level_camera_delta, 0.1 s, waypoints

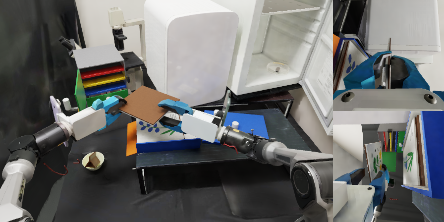R -16 454 586, -87 -4 50, -3 100 3, 43. L -145 455 635, 60 3 80, 2 -100 2, 5. Camera 744, 0 61 79, 100 1 0

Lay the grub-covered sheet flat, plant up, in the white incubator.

R499501502500500500501 L499499500499499501495
